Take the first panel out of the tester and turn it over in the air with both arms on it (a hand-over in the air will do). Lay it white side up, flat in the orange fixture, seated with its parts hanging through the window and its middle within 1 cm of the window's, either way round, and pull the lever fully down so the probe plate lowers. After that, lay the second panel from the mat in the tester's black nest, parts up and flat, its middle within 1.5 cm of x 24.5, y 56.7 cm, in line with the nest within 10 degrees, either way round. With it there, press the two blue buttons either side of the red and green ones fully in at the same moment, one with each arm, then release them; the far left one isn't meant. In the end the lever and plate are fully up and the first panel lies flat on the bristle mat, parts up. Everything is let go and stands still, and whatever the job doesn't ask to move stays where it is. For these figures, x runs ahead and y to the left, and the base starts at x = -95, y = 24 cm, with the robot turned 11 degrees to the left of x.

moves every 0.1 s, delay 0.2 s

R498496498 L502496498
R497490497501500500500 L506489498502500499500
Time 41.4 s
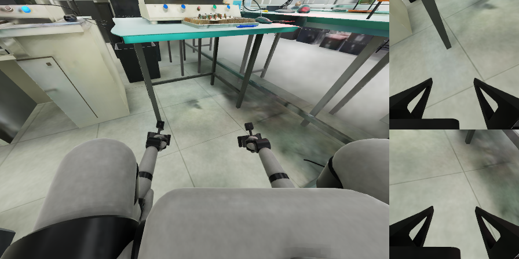C546 R583660384511568573598480505089e574605268 L439657384484567573597522501089e453605267

R492479494502500502500 L510479495503500498500
R489473490503500502500 L514475489503500497500
R485463486504500503500 L519465485504500496500
R482458483504501504500 L522459482504500495500e513511477
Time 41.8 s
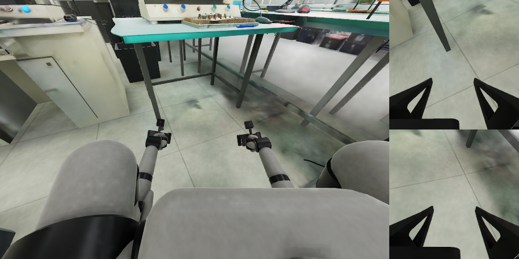C546 R579654383508566575598482505089e574606265 L442651383485565575598521501089e453606264

R480452482505501504500e487510479 L525454481505500494500e517511478
R481450482506501504500e484509482 L526453481505500493500
R479451482505501505500 L527453480505500494500
R477451482505500505500 L527451481506501494500
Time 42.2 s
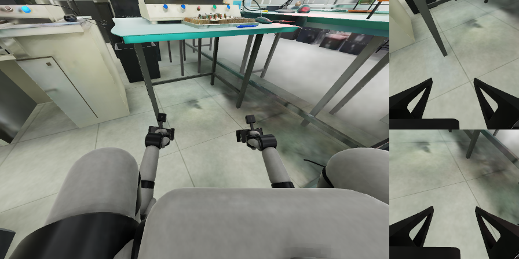C546 R573638378506562578599486504089e573608258 L449636377488562578599516502089e456609257

R477449483506501505500 L529451481506501493500
R474449483506500506500 L526451481505500494500e520505496
R478448485505500505500 L524449484505500494500e484486501
R482449494503500504500e518474508 L520451495503501495500
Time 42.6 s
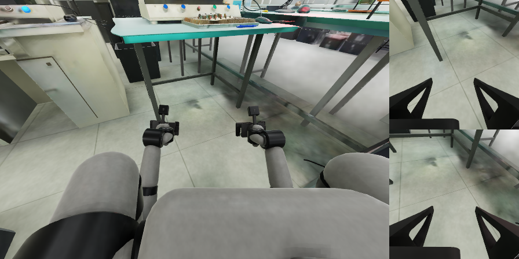C546 R564615370502555584600493502089e568610253 L461614369495556583600508501089e460610253

R493466496501500500500 L506466497502500499500
R498478496 L501474496503499500500
R495472498501500500500 L502471498501499499500
R496476495 L504475496
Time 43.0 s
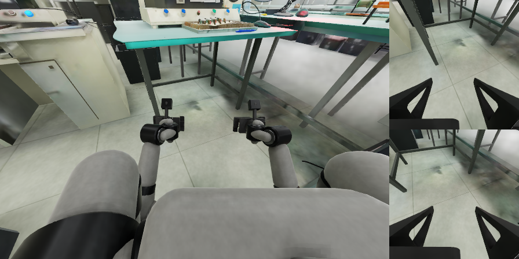C546 R558604361501551586600499499089e569607247 L469603362500552585600502499089e456607249

R498479496 L501476495502499500500
R498469499501500500500 L504468500503500499500
R497474495 L504475496
R498481496 L502478496
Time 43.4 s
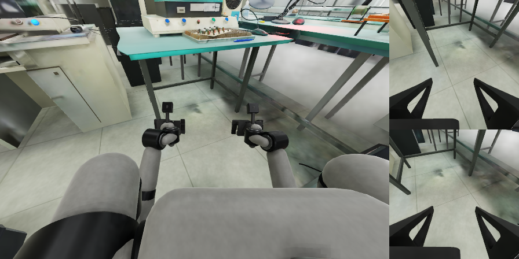C545 R561606362500550587600500499089e573608246 L473606363500551586600501499089e459608249

R499468501501500499492 L502467501501500499491
R499474497500500499492e499472497 L501473497500499500491
R500480498 L501477498501499500495
R499469502 L501466503
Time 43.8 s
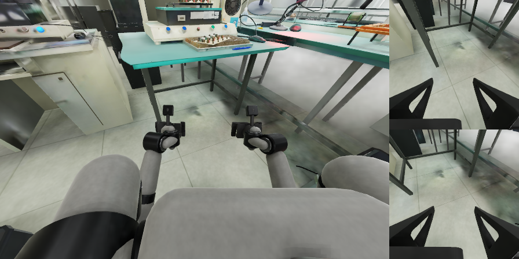C546 R557607361500550587600501499086e570607245 L471607362501552585600501498086e455606247

R499474497e499473499 L500472499
R500481497 L500477497
R500468503500500499495 L500467503501500499496
R498473498499500500495 L500473499
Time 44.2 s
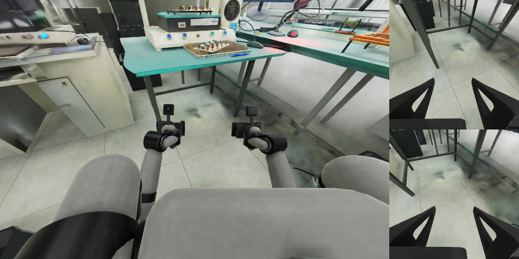C546 R557607364499550586600500501081e571607248 L471607365500552585600501499080e458607250

R498477499 L500477498
R499468503 L500467503
R499475498 L500473499
R499481498 L500478498
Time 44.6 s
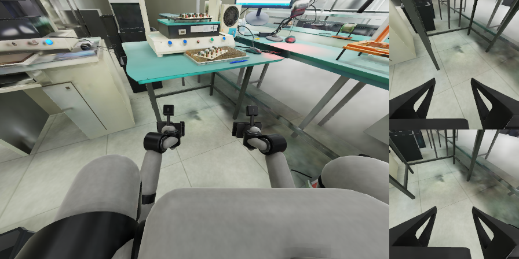C546 R564606364501549587600500498076e575606248 L477606365501552586600501498076e462606250

R499469503 L499466504502499500494
R499474498 L499473499501499500495
R499480498 L499478498
R499468503 L499467503
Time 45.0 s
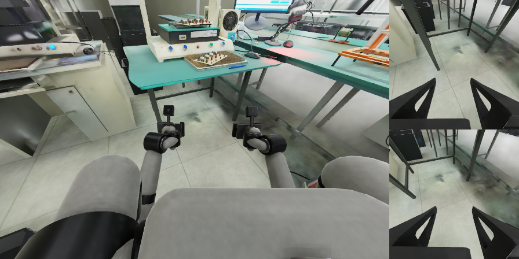C547 R560612361501550586600499499076e571612244 L473612361501552585600501498074e458611246

R500474498 L499473499
R500481498 L499477498
R500468503500500500491 L499466503501499500495
R500473497499500500491 L499473499500499500495
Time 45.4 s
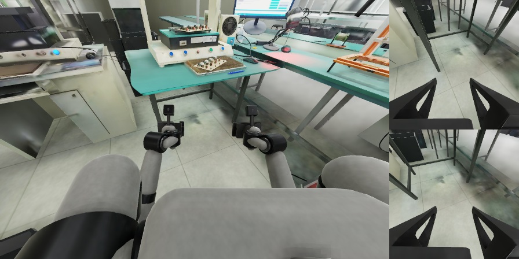C546 R555609365501550586600499499076e567609248 L469609365501552586600501498071e454609250

R500480498500500500495 L499477498
R500468503 L500467503
R500473498 L500473499
R500480498 L500478498
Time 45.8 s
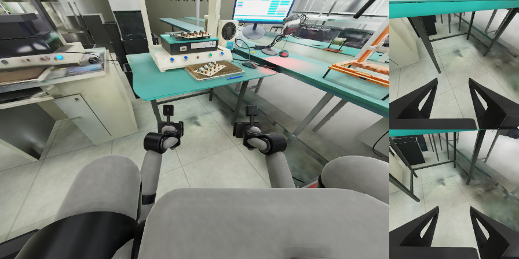C545 R559605370500549587600501500066e572606253 L474606370500551586600501499066e459606254

R501469503500500499496 L500467504501500500495
R501474498 L501473499500500500495
R500479499 L500477498
R500468503 L500466503
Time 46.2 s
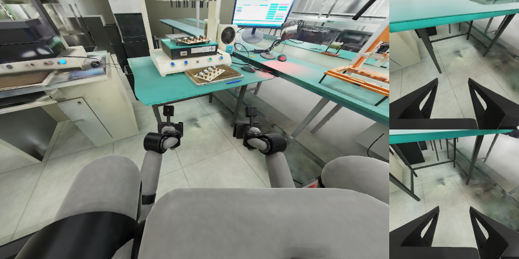C547 R558610359501551586600500499064e570610243 L472610361501552586600502498063e457610246

R501473498 L500473499
R500481497 L500478498
R500468503501500500495 L500467503501500499495
R501474498500500499495 L500473499500499499495
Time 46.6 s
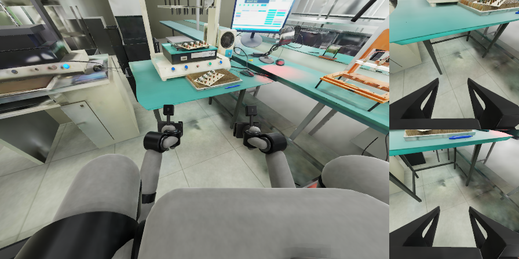C547 R559611360500550586600500499062e572611244 L473611361500551586600502499061e458611246

R500481497 L500478498
R501469502 L499466503
R502474498e500473500 L500472499
R501480498 L500477498
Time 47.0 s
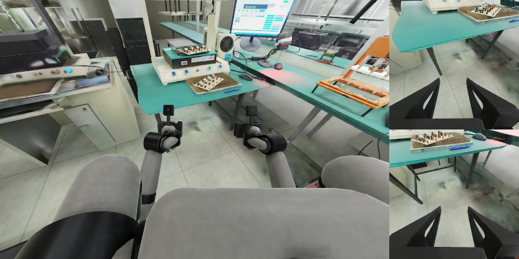C546 R559607363500549587600500500057e572607246 L474608364501552586600501498057e458607248

R501468503500500500495 L499466503501500500495
R502473498499501499495e500473500 L499472498500500500495
R502459505 L498457506
R502466501 L498465501
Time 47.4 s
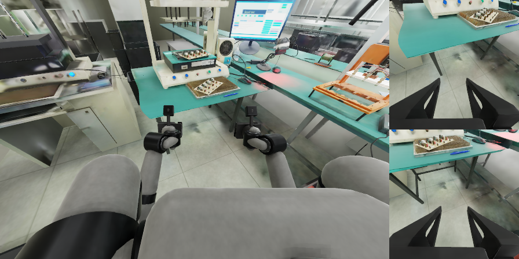C546 R558608363499550586600500501053e572607247 L473607364501552585600501499054e459607248

R502477498 L498476497
R505467503 L496466503501499500495
R503473500 L496473499500499500495
R504457506501499500500 L494456507
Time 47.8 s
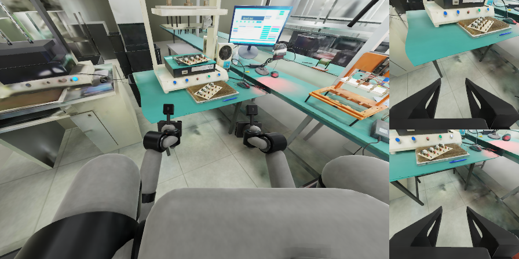C546 R558607364501550587600499499052e571607248 L472607365501552586600501498051e457607250

R503467502 L496465502
R508456506500500499492 L493455507
R505468503500500499492 L495466503
R508456506 L492455508
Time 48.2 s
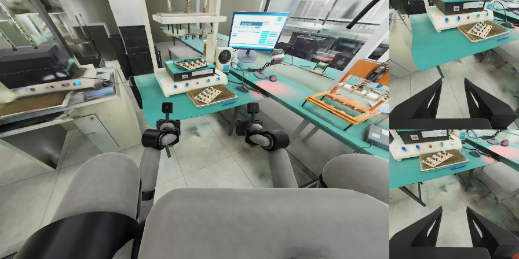C546 R558608362499550587600501500050e570611247 L470609363501552585600501498047e456610249

R506469504 L496468504
R509459507 L492456507502499500491
R510449509 L491448509501499499491
R511446510500501499493 L489444510502499499492
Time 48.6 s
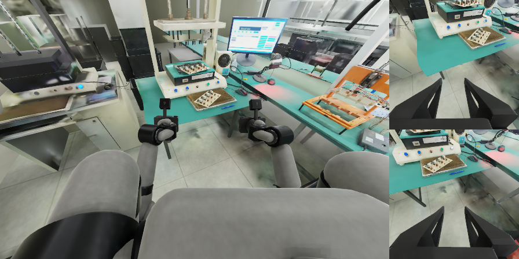C546 R564600366499550586600500501043e576605252 L472600367500552586600502499047e459604254

R508448510502501499493 L493447510
R505465506 L496465505
R505477503e495487511 L497475504
R501489502e495495507 L498485503
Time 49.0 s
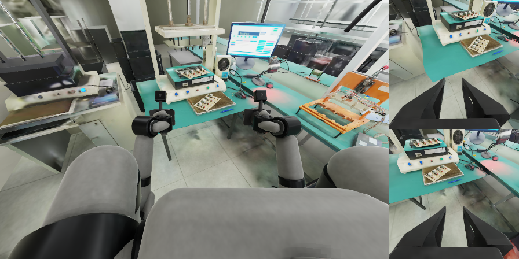C546 R563594370500549587600499500036e572606259 L463595370499551586600501500036e454606260

R500494501 L500493501
R500497501 L500497500
R501497500 L500497500
R500497500 L500496500
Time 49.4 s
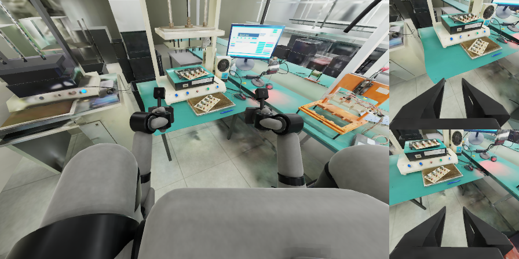C546 R568592375501550587600500499036e574605266 L467592376499551586600502500036e459604267

R501497500 L500496500
R501497500 L500497500
R501497500 L501497500
R501497500 L501496500
R501497500 L501496500
R501497500 L500497500
R501497501 L500497500
R501498500 L500497500
R501498500 L500497500
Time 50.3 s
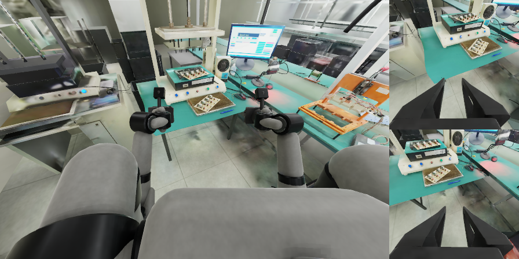C546 R567592375500550587600500500036e575605266 L467592376499551586600501500036e459604267

R501498500 L501497500
L500497500
R501498500 L500497500 B505499497
R501498500 L500497500 B510498494
L500497500 B514497492
L501497500 B518496492
L501497500 B519496491
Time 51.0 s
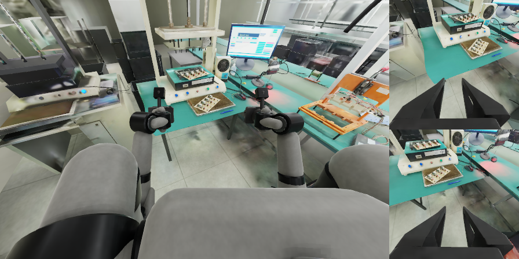C546 R566593372500550587600500501036e574606262 L465593371499551586600501501036e458605263

L501498500 B519496490
B519496490
B519495490
B519495489
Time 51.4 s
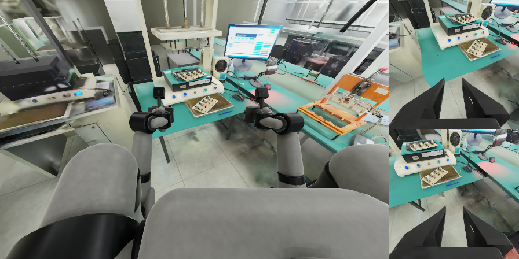C546 R565593370501550587600499500036e572606260 L464594370499551586600501500036e456606261

B519495489
B519496490
B519496490
B519496490
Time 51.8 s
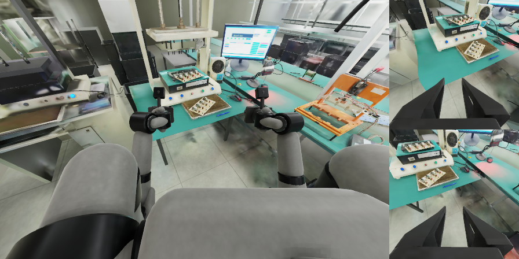C546 R564593370501550587600499499036e571606261 L463593371500551586600501500036e455606262

B519496490
B519495490
B519495490
B519495490
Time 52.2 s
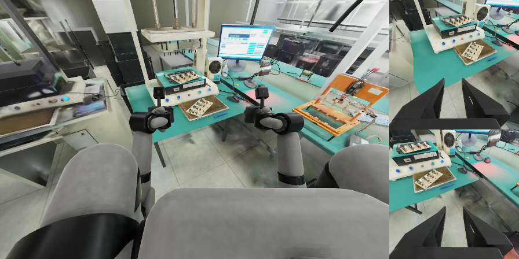C546 R563592370501550587600499499036e570605261 L462592371500551586600501500036e454605262

B519496490
B520496490
B520496490
B520496490
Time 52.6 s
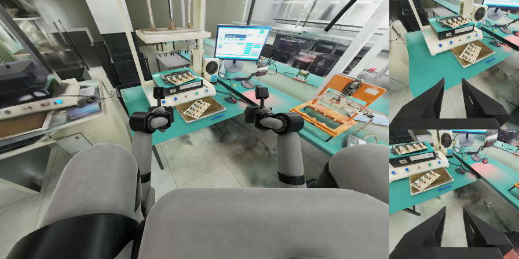C546 R566595370500550587600499500036e574608261 L466595370499551586600501500036e458608262

B519495490
B519495490
B519495489
B519496489
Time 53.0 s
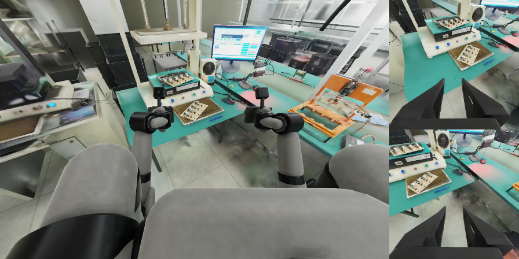C546 R564597373500550587600499500036e572610263 L463597372499551586600501501036e456610264

B519496490
B519496490
B519496490
B519496490
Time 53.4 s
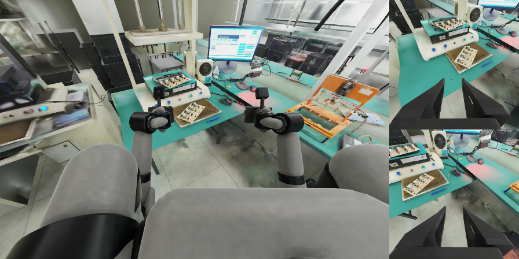C546 R566594367500550587600499500036e574607258 L465594368499551586600501500036e458607259

B519496490
B519496490
B520496490
B520495490
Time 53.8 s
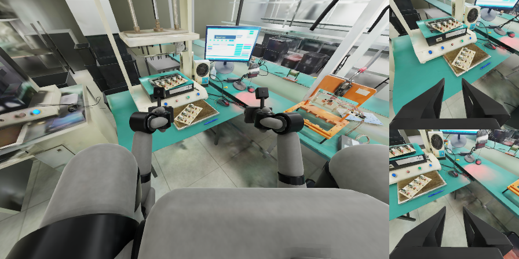C546 R565592370501550587600499500036e572605261 L464592371500551586600501500036e457605262

B520495490
B519495490
B519496490
B519496489
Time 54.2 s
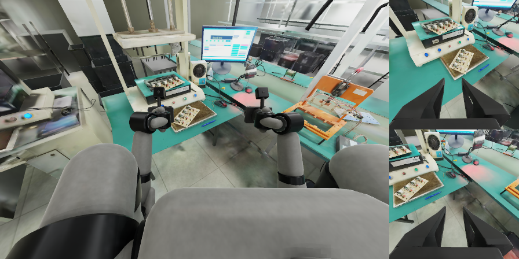C546 R566592369500550587600499500036e573605260 L465592370499551586600501500036e458605261

B519496489
B519496490
B519496490
B519496490
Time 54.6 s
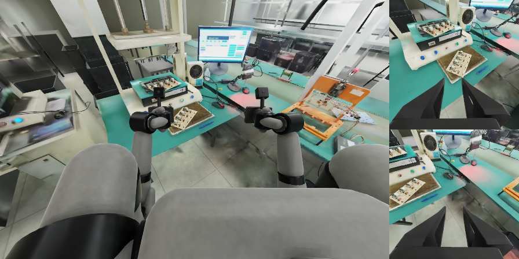C546 R565594370501550587600499500036e572607261 L465594370500551586600501500036e457607262

B520496490
B520496490
B520496490
B519495490
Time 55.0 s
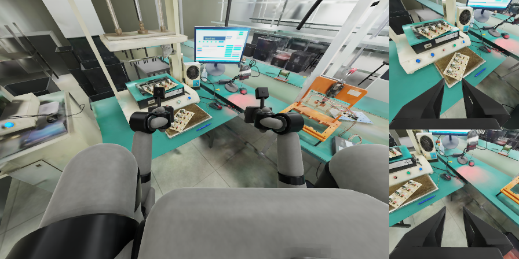C546 R568592372500550587600499500036e576605263 L467592372499551586600501500036e460605263

B519495490
B519495490
B519496490
B520496490
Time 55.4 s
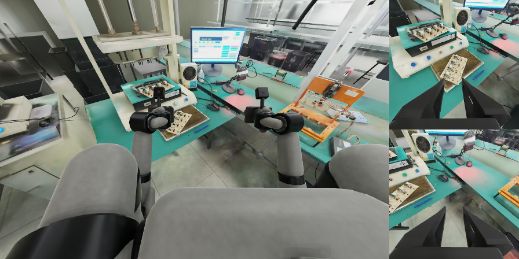C546 R567592371501550587600499500036e574605262 L466592371500551586600501500036e458605263

B520496490
B520496490
B519496489
B519496489
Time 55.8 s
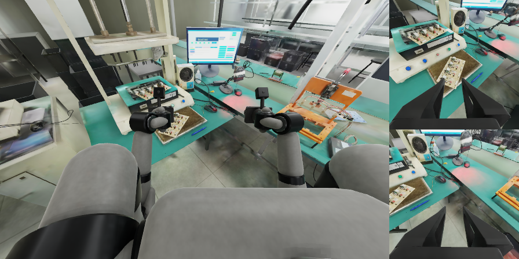C546 R565594369502550587600499498036e571607260 L465594372501551586600501498036e455606263

B519496489
B519496490
B519496490
B519496490
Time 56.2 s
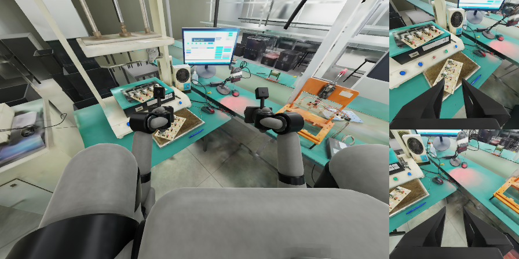C546 R569596369500550587600499500036e577609260 L468596369499551586600501501036e461608261

B519496490
B520496490
B520496490
B520496490
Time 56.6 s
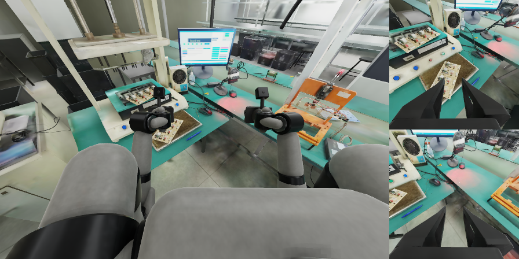C546 R565592369501550587600499499036e572605260 L464592370500551586600501500036e456605262

B520496490
B519496490
B519496490
B519496490
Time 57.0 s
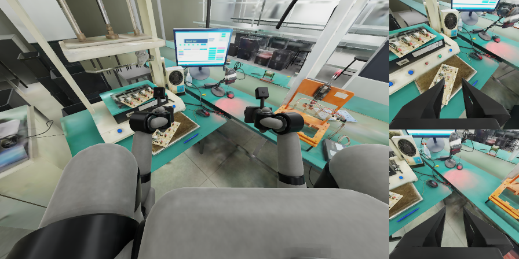C546 R565595369500550587600499500036e573608260 L464595369499551586600501500036e457608260

B519495490
B519495490
B520495490
B520496490
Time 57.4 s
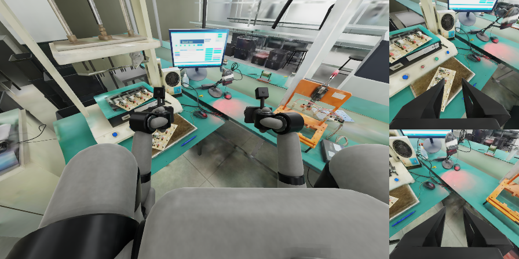C547 R566590366501550587600499500036e573603257 L465590367500551586600501500036e457603258

B520496490
B520496490
B519496490
B519496490
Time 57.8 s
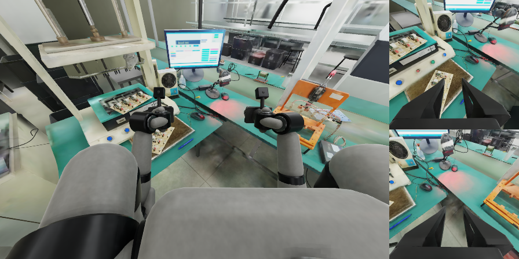C546 R564591372500550587600499500036e571604263 L463591372500551586600501500036e456604264

B519496490
B519496489
B519496490
B519496490
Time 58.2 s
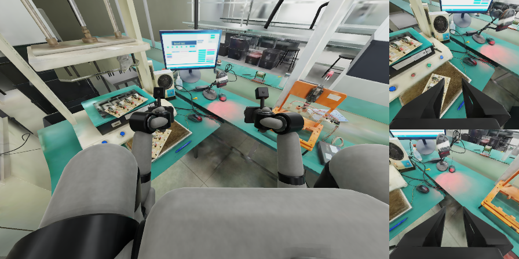C546 R566593370500550587600499501036e574606261 L465593370499551586600501501036e458606261

B520496490
B520496490
B520496490
B520496490
